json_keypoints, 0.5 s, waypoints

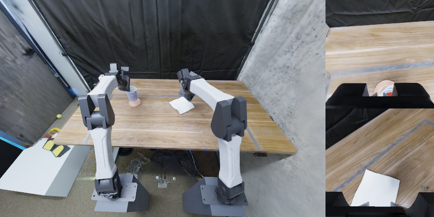R 522 -123 125, 63 -32 -70, -60 -78 -18, 44. L 592 302 123, 73 -7 -68, -10 -100 0, 10. Camera -57 23 636, 68 2 -73, 3 -100 0
{"right": {"points": [445.9, -84.5, 209.6, 540.9, -98.3, 130.9, 502.9, -148.0, 119.4]}, "left": {"points": [504.3, 310.8, 205.0, 590.0, 286.9, 123.1, 593.0, 317.2, 123.1]}}

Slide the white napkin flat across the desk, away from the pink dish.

{"right": {"points": [450.9, -93.9, 184.5, 530.0, -122.0, 93.0, 485.5, -168.7, 91.6]}, "left": {"points": [508.3, 310.7, 199.4, 594.6, 291.7, 117.6, 596.7, 311.5, 117.7]}}
